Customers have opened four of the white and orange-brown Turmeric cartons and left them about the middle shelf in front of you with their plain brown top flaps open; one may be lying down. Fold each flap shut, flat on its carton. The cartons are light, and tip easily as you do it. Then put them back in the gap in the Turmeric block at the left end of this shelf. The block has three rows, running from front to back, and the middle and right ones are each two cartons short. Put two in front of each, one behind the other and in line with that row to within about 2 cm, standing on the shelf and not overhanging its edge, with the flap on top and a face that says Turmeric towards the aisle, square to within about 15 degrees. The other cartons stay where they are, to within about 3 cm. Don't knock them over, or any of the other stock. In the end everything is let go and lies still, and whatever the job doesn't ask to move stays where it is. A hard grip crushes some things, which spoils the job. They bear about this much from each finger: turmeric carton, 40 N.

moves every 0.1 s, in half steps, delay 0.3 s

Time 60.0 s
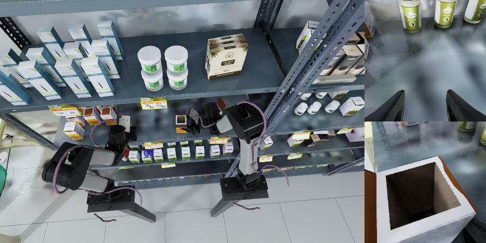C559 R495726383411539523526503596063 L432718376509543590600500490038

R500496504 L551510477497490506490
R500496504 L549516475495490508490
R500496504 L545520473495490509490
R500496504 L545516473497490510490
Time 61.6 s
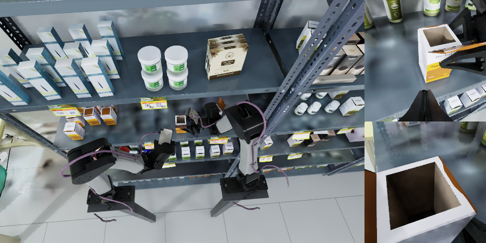C559 R495726382411539523526503597063 L483716357525539588596499473000

L497514492503490512500
L493514493503490512500
R500500502 L491512495503490512500
R500504500500500500500 L491510495503490512500
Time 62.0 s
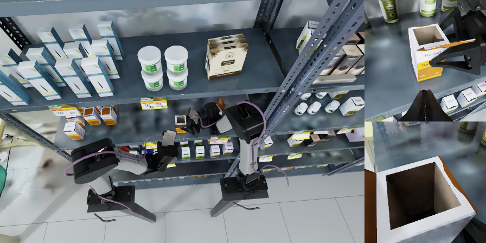C559 R495726382411539523526502597063 L486715356525539589596498473000

R500506500498500500500 L491510495503490512500
R500508498 L489512495503490512500
R500508498 L484514498503490512500
R500508498 L480516500503490512500
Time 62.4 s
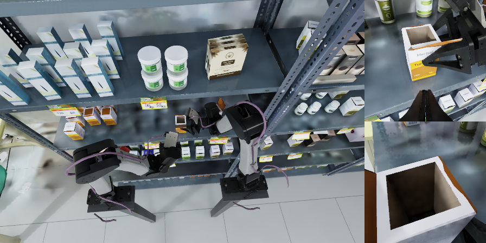C559 R495726382411539523526502597063 L489715354526538589596498473000

R500508498 L477516504503490512500
R500508498 L477514504503490512500
R502508498 L478514502503490512500
R502508498 L478514502503490512500
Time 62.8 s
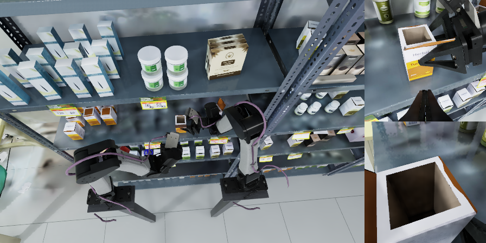C559 R495726383411539523526502597063 L490715353526538589596498472000

R502508496 L478514502503490512500
R502508496 L477514504503490512500
R502508496 L477514504503490512500
R502508496 L480512502501490512500
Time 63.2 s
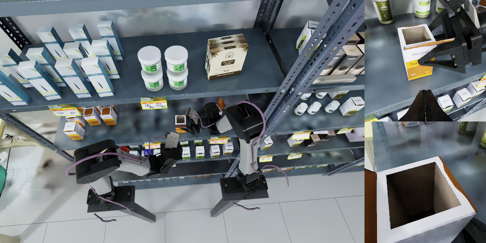C559 R495726383411539523526501597063 L490715353526538589596498472000

R502508496 L482512502501492510500
R502508496 L484510502501492510500
R502508496 L486508502501494508500
R502508496 L486508502501494508500
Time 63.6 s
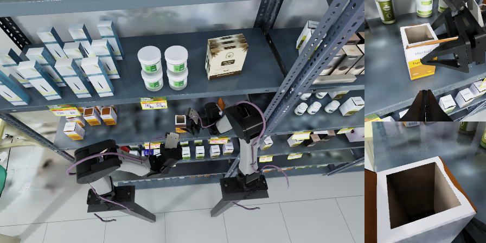C559 R495726383411539523526501597063 L489715353525538589596499474000

R502508496 L486508502503494508500
R502508496 L486508502503494508500
R502508496 L486508502501494508500
R502508496 L486508502501494508500
R502508496 L486508502501494508500
R502508496 L486508502503494508500
R502506498 L486508502503494508500
R502506498 L486508502501494508500
R502506496 L486508502501494508500
R502506496 L486508502501494508500
R502506496 L486508502503494508500
R502506496 L500512518505498507500
R502506496 L516518534508504505500
R502506498 L525510547508508505500
R502506498 L526494553508510501500
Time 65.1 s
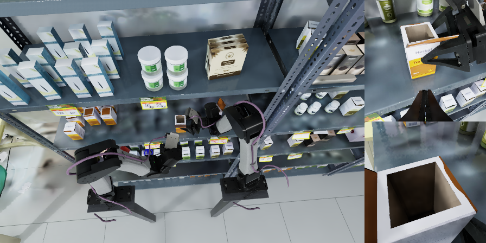C559 R495726383411538523525501597062 L489716353524538589597500474000

R502506496 L517468550506508501500
R502506498 L507458543504506504500
R502506496 L497460544501504508500
R502506496 L491458545499502510500
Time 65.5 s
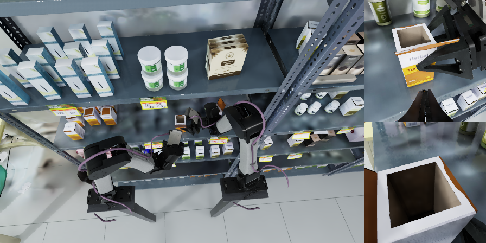C559 R495726383411538523525501597062 L492717359527536589596501471000

R502506498 L490468553499502510500
R502506498 L490482555497502512500
R502506498 L493496560499502508500
R502506496 L497502564502502504500
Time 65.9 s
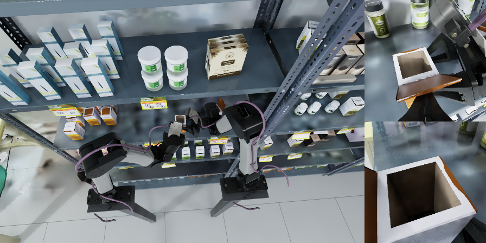C559 R495726383411538523525501597062 L493711367528536589595501469000

R502506496 L499520560
R502506496 L502530557504502502500
R502506496 L502534540
R502506498 L501534528
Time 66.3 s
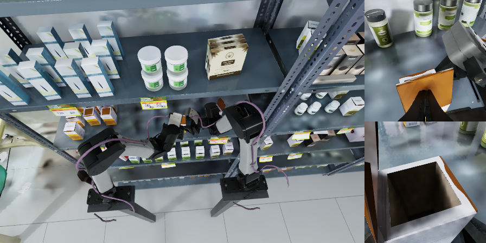C559 R495726383411539523525501597062 L493709376528536589595501469000

R502506498 L498530518502500500500
R502504498 L499528512
R502504498 L495532508500496500500
R502506496 L491540505
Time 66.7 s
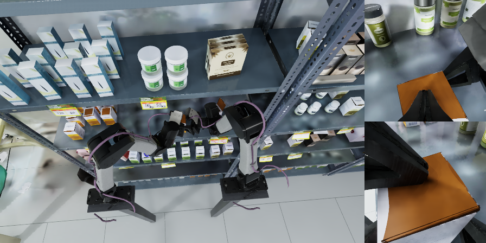C559 R495726383411539523525501597062 L493714382529535589595501468000

R505506494496500498515 L488540501495496506500
R505506492496500498515 L486542498493496509500
R505502494498500500510 L484542496491496511500
R504486500 L484542496491496511500
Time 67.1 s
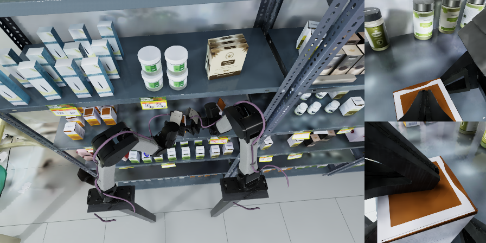C559 R495726383411539523525502597064 L494714383530531590595498468000

R521466492506496505500 L484542496489496511500
R538452480504494504500 L484542496489496511500
R553430474503492506500 L483532492489496513500
R555408476509492509500 L479522490488494515500
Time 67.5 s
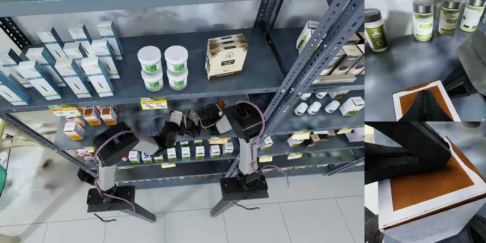C559 R496729381412543521526507596076 L494714383531530590595498469000

R540412482513490510500 L477518487488494515500
R540412484513490510500 L475512485490488513506
R542414485513490510500 L475504487493484511506
R540414488513490510500 L477500487495482509506
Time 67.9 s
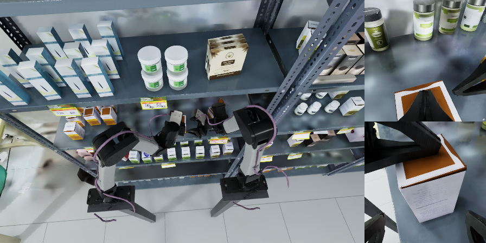C559 R505723378413544521527509596076 L494714383530532590595498469000

R541408491515492510500 L482500482495474509540
R538408488515490510500 L485498476497468508540
R533414490515490510500 L485498472497462508526
R525422491515490510500 L481498474499460506507
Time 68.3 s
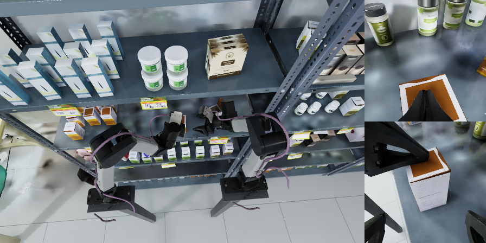C559 R512716377412543521527509596076 L493715382526535590596500472000

R511444493515492508500 L476500483499462506505
R502458498515494506500 L471504487499466508500
R497462506515494506500 L469508492499474508540
R495462509517496506500 L473512493499482508540
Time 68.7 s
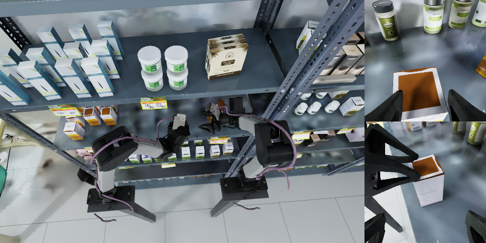C559 R519708375412542521527509596076 L496713377515536592599500484043

R494462513519496506500 L476512495499488508528
R496462516519498506500 L480508496499492508508
R496462516519498506500 L483522508501488506505
R496462518519498506500 L484536520504484504500
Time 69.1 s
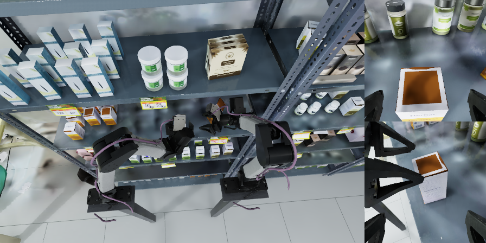C559 R519708374412543519526511596076 L494712376507536593600499493083

R496462518519498506500 L485548528506480503500
R496462518519498506500 L487550531506482501500
R496462518519498506500 L483540530506482501495
R496462518520498504500 L483530530506482499495
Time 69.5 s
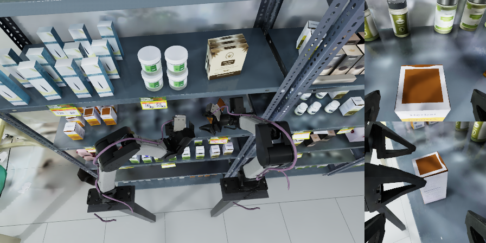C559 R519708374412543519526511596076 L495715376505536593600500495087

R496464516520498504500 L485526526506482499495
R496468514516498504500 L485528523504484500490
R497474510514498504500 L484524516502488502495
R497476508512498503500 L485518510500492504490
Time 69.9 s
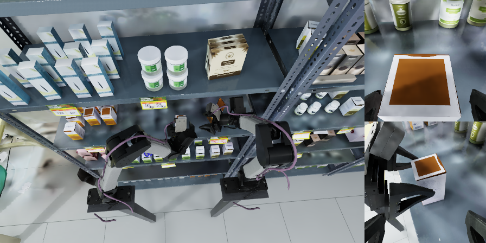C559 R519707375412543520526510596076 L495722379501535594600500499085

R497478508512498503500 L485512508500494504490
R497478508510500503500 L489512507500496504490
R497478508510500503500 L489514507497496506490
R499478508510500503500 L489516507497498506490
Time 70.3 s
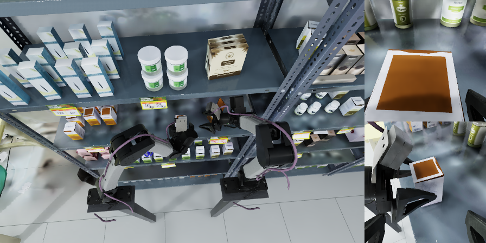C559 R519706375412542521526507596076 L495725381499535594600498501077

R499480506510500503500 L491516507497498508490
R499480506510500503500 L489518507497498508490
R499480506508498503500 L489510505497498508490
R500480504508498503500 L490506503497498508490
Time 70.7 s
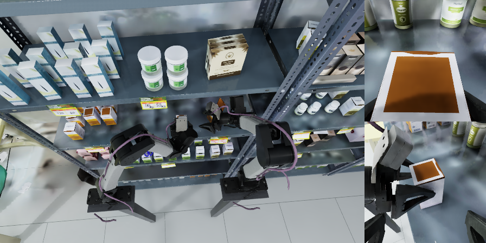C559 R519706376412542521526507596076 L495725382500535594600498501061

R498480504508498503500 L490500501497498508495
R498482502508498503500 L488494501497498508495
R498482502508498503500 L488490499497498508495
R498482504508498503500 L488490499497498508505
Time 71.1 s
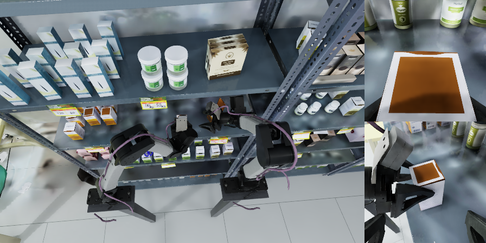C559 R519706376411541521526506596076 L495725382500535594600497501056

R498482504508498503500 L488490501497496508500
R498482504508498503500 L488490501497496508500
R500482504508500503500 L488490501497496506500
R500482504508500503500 L488492501499496506500
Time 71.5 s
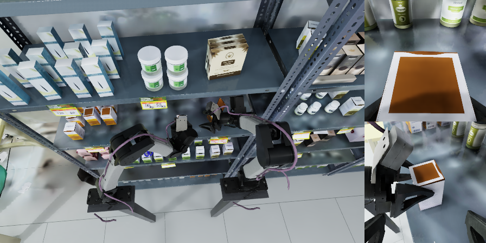C559 R519706376411541521526506596076 L495725382500535594600498501056

R498482502508498503500 L488492501499496506500
R498484502506498503500 L488492501499496506500
R498486502 L488492501499496506500
R498486502 L488492501499496506500
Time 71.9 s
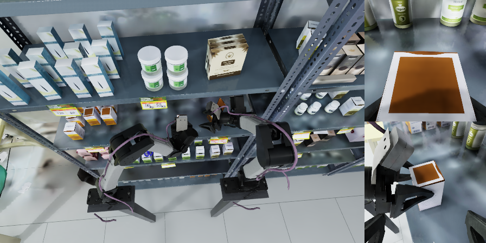C559 R519705376411541522526505596076 L496724382499536593600499501056

R498486502 L488492501499496506500
R498486502 L488492501499496506500
R498486502 L488492501
R498486502 L490492501
R500486502 L492492503
R500486502 L494492503
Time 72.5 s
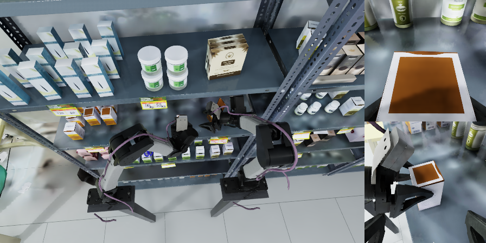C559 R519705376411541522526505596076 L495724381499537593600500501056

R498486502 L494492503
R498488502 L494492503
R498488500 L494492503
R498488502 L494492503
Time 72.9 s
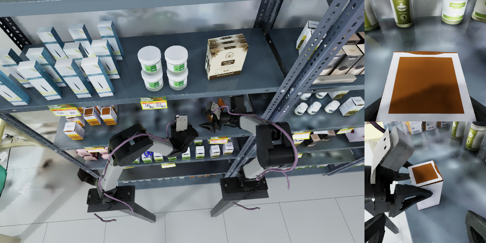C559 R519705376411541522526505596076 L495724381498538593600502501056

R498488502 L494492503
R498488502 L496492504
R498488502 L496494504
R498488502 L498494504
R498488502 L500492504
R498488502 L500494504
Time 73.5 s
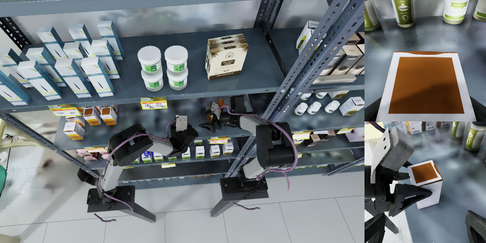C559 R519705376411541522526505596076 L494724381497537593600503502056

R498488500 L500494504
R500492500 L500494502
R500496500 L500494502
L500494504
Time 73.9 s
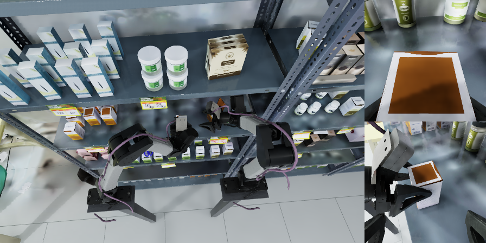C559 R519704376411540522526504597076 L494724381497537593600503502056

L500494502
R509502495502512498500 L481486504500502496500
R517506490503522494500 L461480506501506494500
R522510480499532492500 L435476505499506494500
R525516477493536489500 L427474504499508494500
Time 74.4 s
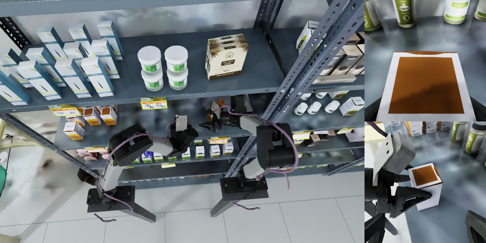C559 R519703376411539522526504597076 L494724381497537593600503502056

R524520485491536491500 L443478502501508494500
R522522484489538491500 L446480498501510494500
R524524485487540490500 L444484496501510494500
R526526483487542492500 L434486495499510494500
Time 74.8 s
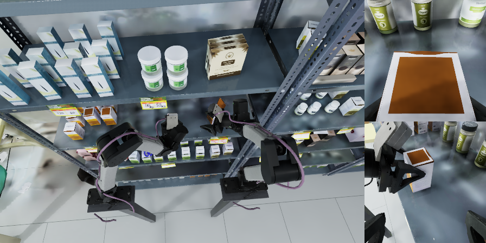C559 R522701372414540533536500593076 L481721382495539592600503504056

R528526485485544492500 L432484498501508494500
R530534483483546492500 L434486499501510494500
R532538483481546492500 L436488497501510494500
R536540484481548492500 L436490497501510494500
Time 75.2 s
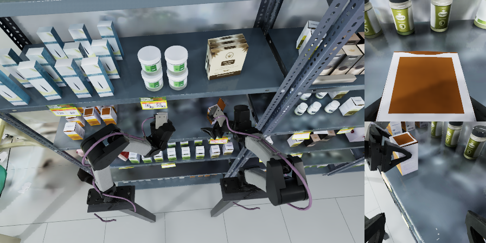C559 R524701368421542545549500587076 L468718381495540591600503505056

R540540486481548492500 L436490499503510494500
R540540488483548492500 L438492499503510494500
R541540491485548492500 L438494497502512496500
R543542493487546494500 L438494495504512496500
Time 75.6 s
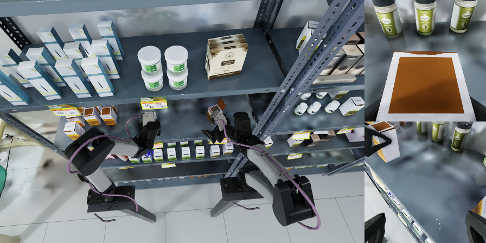C559 R526700365430544556563501578076 L453717381493541591600502506056

R545540495487544494500 L440492495504512496500
R543538497489542495500 L442494496504512496500
R539538496489538495500 L442494494506512497500
R539538496491534495500 L444496494506514497500
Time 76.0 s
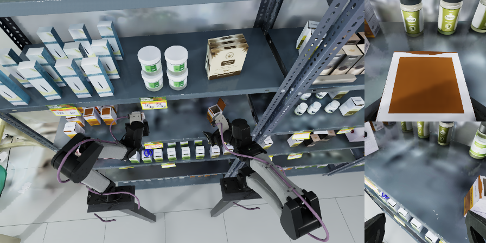C559 R529700362440544567575502567076 L438716380491543590600502509056

R538534500492532495500 L443498490506514499500
R534532500492528495500 L445494492506514499500
R530530499492524495500 L449492492508514499500
R524524503494518495500 L449490492510514499500
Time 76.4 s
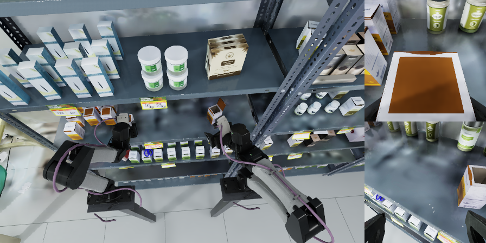C559 R532702360448545572582503557076 L423718378488544589599502512056

R520522504496514496500 L449490490510514501500
R514520504497510494500 L449488490512514501500
R512518503498508496500 L448480496514516502500
R510516503498508496500 L448476500516516502500
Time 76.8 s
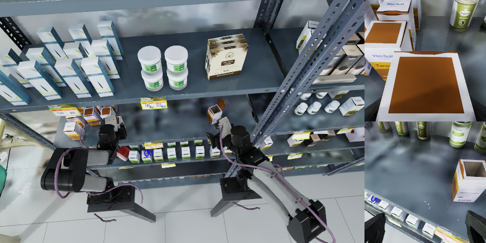C559 R534702360452546575585504552076 L408719375485545588599503516056

R509514505498508496500 L449474504516516504500
R509512505498508496500 L449476506516518504500
R509512505498508496500 L448480512515520506500
R509512505498506496500 L448480516515520506500
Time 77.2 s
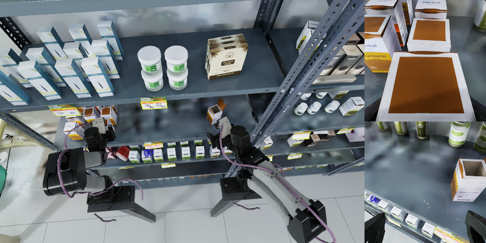C559 R534702360453546575586503552076 L394718372481544588598502520056

R509510507498506496500 L447480522517522508500
R509510507498506496500 L445482522519524508500
R509510507500506496500 L467482523517524508500
R509508507500506496500 L483488522515524508500
